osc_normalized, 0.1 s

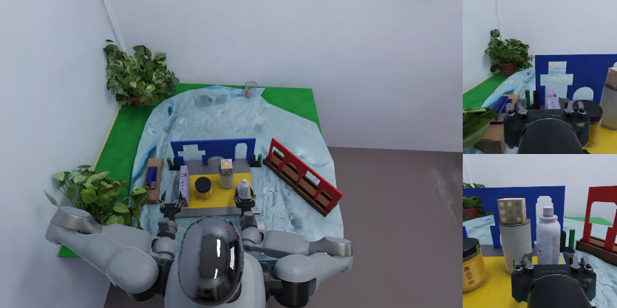R 497 -97 121, 96 8 -25, 8 -100 0, 64. L 428 241 207, 96 7 -26, 7 -100 0, 68. Camera -132 -40 1397, 55 1 -84, 2 -100 1

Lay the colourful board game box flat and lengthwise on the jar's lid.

[0.000, 0.000, 0.000, 0.000, 0.000, 0.000, -0.28, -0.035, -0.050, -0.049, 0.000, 0.000, 0.000, -0.33]
